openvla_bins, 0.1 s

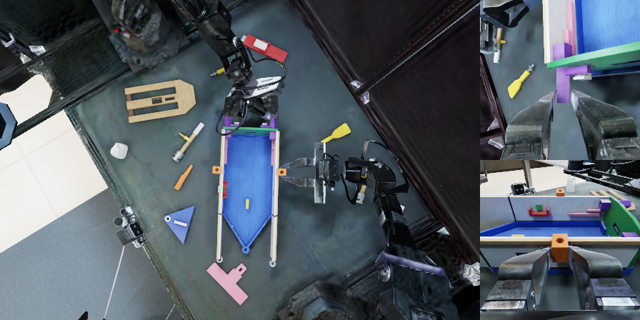R 114 33 780, -95 0 30, 3 -99 10, 18. L 87 -115 798, 49 64 58, -78 3 63, 13. Camera 863, 0 -9 -100

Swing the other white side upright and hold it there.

128 128 128 128 128 128 0 128 128 128 127 135 127 0
